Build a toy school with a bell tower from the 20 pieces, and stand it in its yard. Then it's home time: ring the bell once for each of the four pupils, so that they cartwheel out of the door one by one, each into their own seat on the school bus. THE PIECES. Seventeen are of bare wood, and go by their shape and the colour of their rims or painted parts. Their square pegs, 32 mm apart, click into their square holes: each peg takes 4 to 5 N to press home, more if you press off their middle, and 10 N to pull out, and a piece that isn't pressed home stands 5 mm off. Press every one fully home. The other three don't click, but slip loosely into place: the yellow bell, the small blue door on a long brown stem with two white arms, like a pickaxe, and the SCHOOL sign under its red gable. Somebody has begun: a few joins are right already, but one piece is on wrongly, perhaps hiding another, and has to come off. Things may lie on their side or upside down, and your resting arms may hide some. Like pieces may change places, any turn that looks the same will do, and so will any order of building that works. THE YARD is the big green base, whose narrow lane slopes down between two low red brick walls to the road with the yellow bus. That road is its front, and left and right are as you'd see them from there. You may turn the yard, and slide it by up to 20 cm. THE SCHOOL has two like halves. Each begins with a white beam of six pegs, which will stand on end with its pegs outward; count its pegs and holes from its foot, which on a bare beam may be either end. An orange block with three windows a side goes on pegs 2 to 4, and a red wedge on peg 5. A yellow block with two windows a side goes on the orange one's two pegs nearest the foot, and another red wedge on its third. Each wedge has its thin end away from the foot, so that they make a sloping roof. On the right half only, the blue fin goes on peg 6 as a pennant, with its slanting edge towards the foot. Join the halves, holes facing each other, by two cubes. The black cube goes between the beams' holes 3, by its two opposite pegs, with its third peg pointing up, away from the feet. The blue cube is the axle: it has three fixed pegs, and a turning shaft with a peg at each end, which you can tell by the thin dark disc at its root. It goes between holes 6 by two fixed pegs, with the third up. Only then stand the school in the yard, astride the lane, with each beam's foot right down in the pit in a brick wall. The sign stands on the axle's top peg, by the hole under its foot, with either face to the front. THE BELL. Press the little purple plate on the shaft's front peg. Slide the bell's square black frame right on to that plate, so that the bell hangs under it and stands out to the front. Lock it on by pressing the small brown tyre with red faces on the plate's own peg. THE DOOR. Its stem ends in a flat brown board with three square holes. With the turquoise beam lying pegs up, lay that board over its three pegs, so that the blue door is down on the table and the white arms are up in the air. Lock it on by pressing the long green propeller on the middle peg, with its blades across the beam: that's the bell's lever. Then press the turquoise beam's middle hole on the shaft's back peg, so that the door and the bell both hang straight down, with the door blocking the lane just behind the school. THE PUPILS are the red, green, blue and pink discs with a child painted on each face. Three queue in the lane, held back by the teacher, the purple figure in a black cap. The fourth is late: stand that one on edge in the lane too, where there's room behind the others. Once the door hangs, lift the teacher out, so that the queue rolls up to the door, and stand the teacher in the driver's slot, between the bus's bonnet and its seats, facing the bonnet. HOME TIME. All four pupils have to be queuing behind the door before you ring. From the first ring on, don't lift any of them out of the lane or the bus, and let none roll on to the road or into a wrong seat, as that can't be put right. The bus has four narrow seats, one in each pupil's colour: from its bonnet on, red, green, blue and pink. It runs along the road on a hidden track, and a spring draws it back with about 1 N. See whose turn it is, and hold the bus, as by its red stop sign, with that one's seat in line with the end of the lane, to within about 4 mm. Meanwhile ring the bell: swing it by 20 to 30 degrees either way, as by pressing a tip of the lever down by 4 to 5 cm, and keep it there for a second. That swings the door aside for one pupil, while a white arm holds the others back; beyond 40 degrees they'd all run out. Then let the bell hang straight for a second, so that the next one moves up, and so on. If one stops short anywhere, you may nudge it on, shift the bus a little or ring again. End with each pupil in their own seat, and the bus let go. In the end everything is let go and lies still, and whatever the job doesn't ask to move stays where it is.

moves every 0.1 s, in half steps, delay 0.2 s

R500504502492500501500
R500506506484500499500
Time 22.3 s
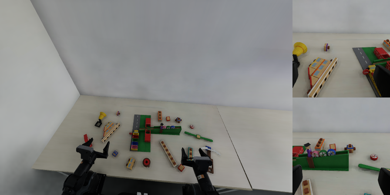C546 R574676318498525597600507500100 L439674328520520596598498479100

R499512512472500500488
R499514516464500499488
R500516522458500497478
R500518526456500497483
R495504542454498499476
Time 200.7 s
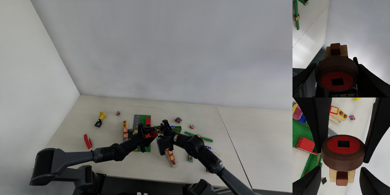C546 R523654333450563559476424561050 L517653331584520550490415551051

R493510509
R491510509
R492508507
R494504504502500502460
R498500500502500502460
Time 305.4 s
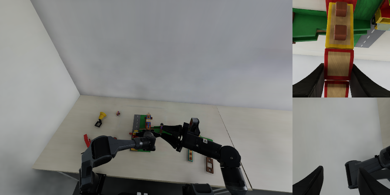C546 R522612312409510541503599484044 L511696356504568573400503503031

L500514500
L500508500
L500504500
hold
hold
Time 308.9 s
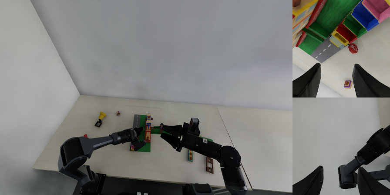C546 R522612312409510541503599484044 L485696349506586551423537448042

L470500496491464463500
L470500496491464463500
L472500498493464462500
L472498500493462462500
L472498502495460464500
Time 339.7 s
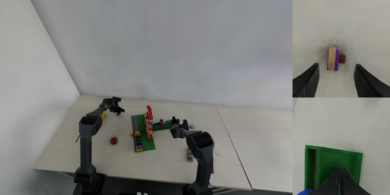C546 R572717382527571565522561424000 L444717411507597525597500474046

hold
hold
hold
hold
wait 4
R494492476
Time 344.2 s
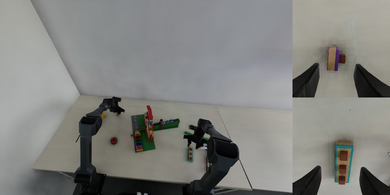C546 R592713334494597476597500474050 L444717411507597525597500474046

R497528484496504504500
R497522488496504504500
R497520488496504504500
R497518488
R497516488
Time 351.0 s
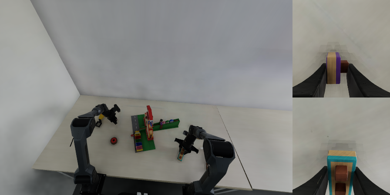C546 R575721328486596478586501449031 L441721392520597516561500421026

L503492492
L503492492
L504492494
L504490496
L504490498
L502494498
hold
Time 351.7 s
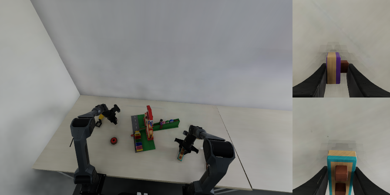C546 R575721328486596478586501449031 L441720392520597516562500421026

hold
hold
L500504498494504504490
L500506496491504511490
L498508498487504515490
L498512500485504517490
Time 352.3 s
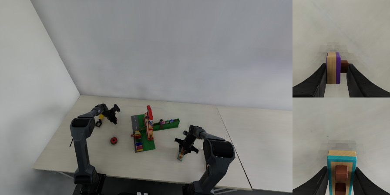C546 R575721328486596478586501449031 L441720391519597514561499421026

L498516500491504513490
L498516500494502506490
L498516504
L498514506
L498512506
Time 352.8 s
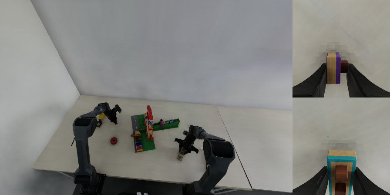C546 R575721328486596478586501449031 L441722391513599508559498419026

L499508508
L499506508
L499504508
L499504508
L498504506
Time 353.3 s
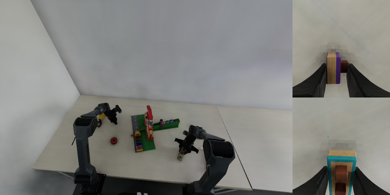C546 R575721328486596478586501449031 L441723391513599507559498419026

L500504504
L500502502
hold
hold
hold
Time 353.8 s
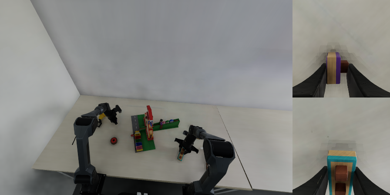C546 R575721328486596478586501449031 L441723391513599507559498419026

L500500500502500500521
L500500500502500500521
L500500498500500500516
hold
hold
hold
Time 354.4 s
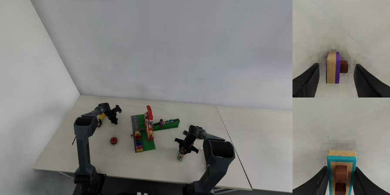C546 R575721328486596478586501449031 L441723391513599507559498419046

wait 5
R500506500
R500512502
R500510502
R500514504
R500516504504498500490
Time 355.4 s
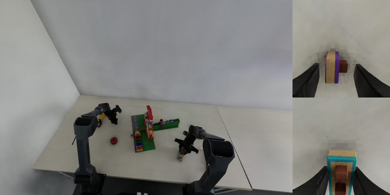C546 R575722328486596477586500448031 L441723391513599507559498419046

R500514504
R500512502
R498512498
R498512496
R498512496
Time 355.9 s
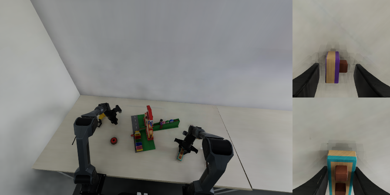C546 R575724329486597479586501448031 L441723391513599507559498419046

R498510494
R498508494
R498506494
R500504496
R500504496
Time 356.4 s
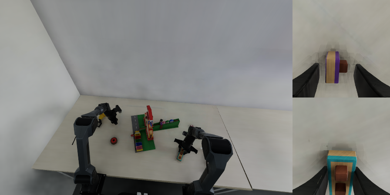C546 R575725329486597479586501448031 L441723391513599507559498419046

R500504496
R500502496
R500502498
R500502496
R500502496
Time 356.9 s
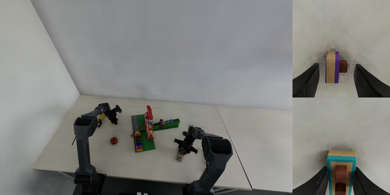C546 R575725329486597479586501449031 L441723391513599507559498419046

R500502496
R500502496
R500502496
R500502496498500500520
R500500496498500500520
R500500498498500500516
R501496508
R501496508
R501496508
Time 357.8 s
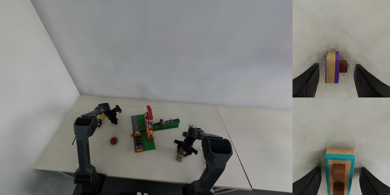C546 R575726327486596477586501449049 L441723391513599507559498419046

R501496508
R500498504
hold
hold
hold
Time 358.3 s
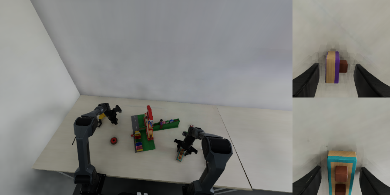C546 R575726329486597479586501449049 L441723391513599507559498419046

R502478504 L498476498
R507456510 L494454496
R527440518504498500500 L512448503504496496500
R548434521510496497500 L531454510507490491500
R549448517510496497500 L533468514509490491500
R563466510512492497500 L549482519511486487500
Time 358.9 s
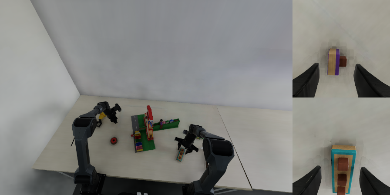C546 R577718331485597479586502449049 L441717392513599510560500420046

R577480507514490497500 L558494524515482483500
R589484506516488495500 L564502528517480481500
R594486503518488493492 L564504528517478481500
R596488503520488493492 L562502528517476483500
R596488503519488491495 L558504528515476483500
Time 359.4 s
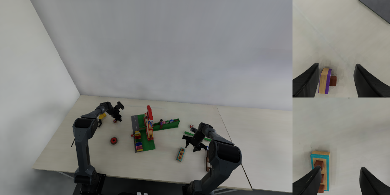C546 R591714331486598484588505453046 L452715396521595522568501427046

R598490497519486489495 L554502526515474483500
R598490493519486487495 L550504523515472483500
R597490489517486487500 L546506521513472483500
R595496483515488485500 L541506519513472483505
R595500477515488483500 L539506519513470483505
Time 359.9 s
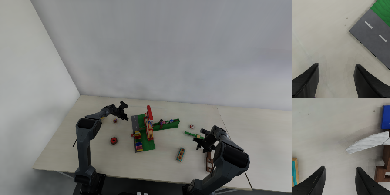C546 R609713328490599492592506460038 L463716400526590536580501440046

R587502478513488483500 L533508518511472485500
R561520484509490487500 L531508516511466485500
R537540489507492491500 L529512514513462485500
R520536495504496494500 L523516510513456485500
R512522497 L517516507513454485500
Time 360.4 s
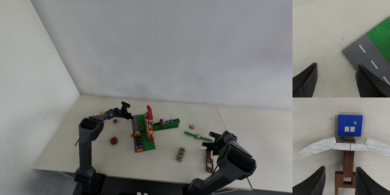C546 R622716325497600499594502466038 L470716404526583550590498457050

R510506499 L504516504513452487500
R508502499 L498516500513452489500
R508502499 L488518495514452493500
R508502497 L481518489512452495500
R506500498 L471516484512452497500
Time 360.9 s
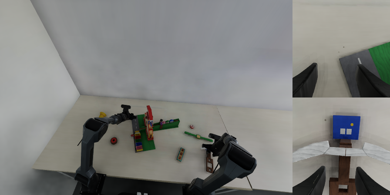C546 R623718324498600499594501467038 L471718404513575564599494487050

R502500498 L464516478512452499500
L458514473514452501500
L454512469514452503500
L447510464515452507500
L443508460515454509500
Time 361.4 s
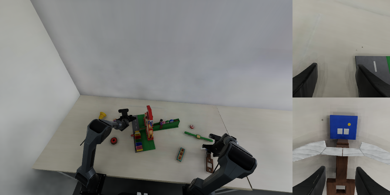C546 R624719324499600499594501466038 L465719399491568572598493519050

L439502454517454513500
L440500452517458515500
L457500465513470511500
L462500471511476509500
L464498472509478509500
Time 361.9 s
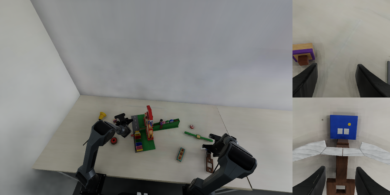C546 R624719324499600499594501467038 L454718391464558573589497546050

L464498472509480511500
L470500476507482510500
L475506490505488508500
L480512499502492504500
L482514503502496504500
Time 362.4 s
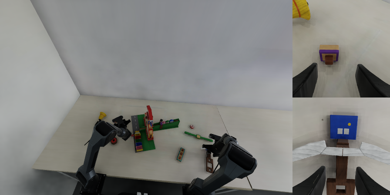C546 R624719324499600499594501467038 L448717387452552571583499556050

L482514507
L483512509502496504500
L483512511
L489508509
L495504508
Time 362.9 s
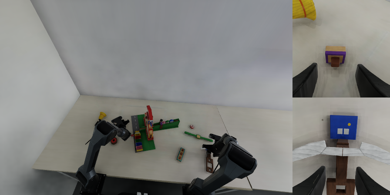C546 R624719324499600499594501467038 L445719387450551570581500558050

L499500508
L501500508
L501500508
L501500508
L500500506
hold
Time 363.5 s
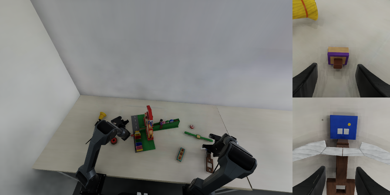C546 R624719324499600499594501467038 L444720388450551570581500558050

hold
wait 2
R500512500
R500522500
R500528500
R500524500
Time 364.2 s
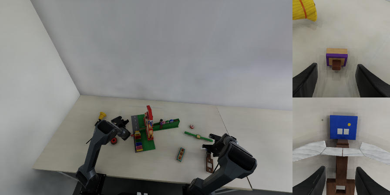C546 R624719324500600500594500467038 L444720388449550570581500559050

R500522500
R498522500
R498522498
R498522498
R498524498
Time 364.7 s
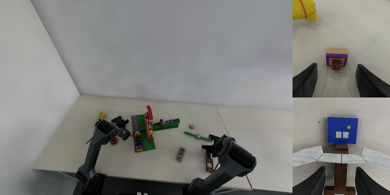C546 R624723324500600500594500467038 L444720388449550570581500559050

R498520498
R498516498500498502462
R498510498500498502462
R498508498498500502478
R498508498498502502485
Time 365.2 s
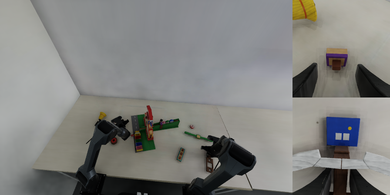C546 R624725324500600500595500468016 L444720388449550570581500559050

R496508498498502502485
R496508498498502504485
R498506498
R498506498
R498506498
R498506498
R498506498
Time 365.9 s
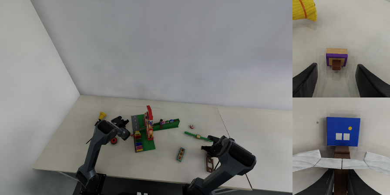C546 R624725324500600501595500468016 L444720388449550570581500559050

R498506498
R498506498
R498506498
R498506498
R498506498
R498506498
R498506498
R498506498
R498486498
R498464500
R481444513500504502490
R466426528502506500490
R447438542504510498490
R433456549502512498490
R433472545502512498490
R431476541502512498490
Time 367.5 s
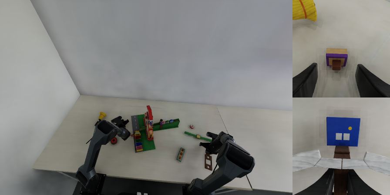C546 R617717329499600500593501464016 L444720388449550570581500559050

R427478539504512498490
R430480535504512498490
R426484529502512498490
R421486524502512500490
R423488519502510500490
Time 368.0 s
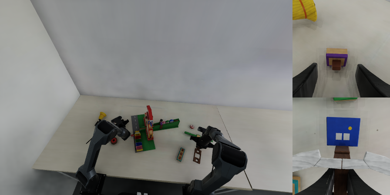C546 R602716337499600500590501456016 L444720388449550570581500559050

R431492513502510498490
R439496510502510498490
R448498508502508498490
R460496507504506498490
R472496508
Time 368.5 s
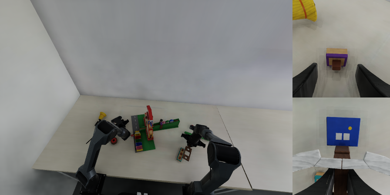C546 R587717339499600498587500450016 L444720388449550570581500559050

R483502509
R489506509
R492508507
R492510505
R492510505
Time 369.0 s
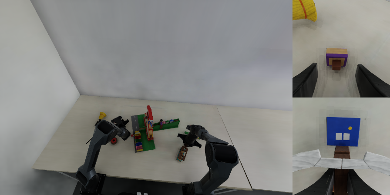C546 R583718339499600499586500448016 L444720388449550570581500559050

R494510506
R496506506
R498502506
R498498504
R498496504
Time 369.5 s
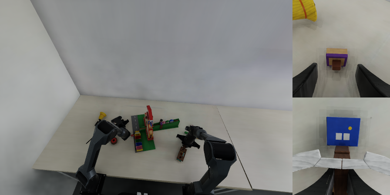C546 R582721340499600499586500448016 L444720388449550570581500559050

R498494504
R500494504
R500494504
R500496504
R500496504
R500496504
R500496504
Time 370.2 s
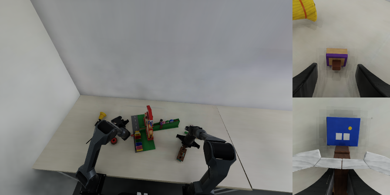C546 R582721340500600500586500449016 L444720388449550570581500559050

R500496502
hold
hold
hold
hold
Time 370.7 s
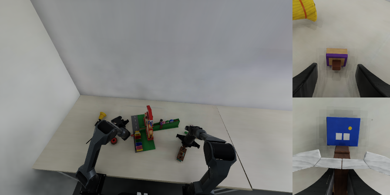C546 R582721340500600501586500449016 L444720388449550570581500559050

R500504500
R498506502
R498506502
R500506502
R500506500
R500506500
R500506500
R500506500
R500504500
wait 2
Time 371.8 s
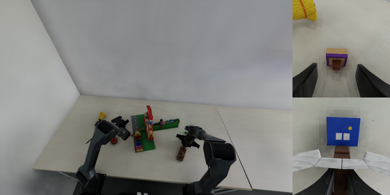C546 R581721340500600501586500449016 L444720388449550570581500559050

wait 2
R500502502
R500506502
R500506502
R500506502
R500506500
R500506500
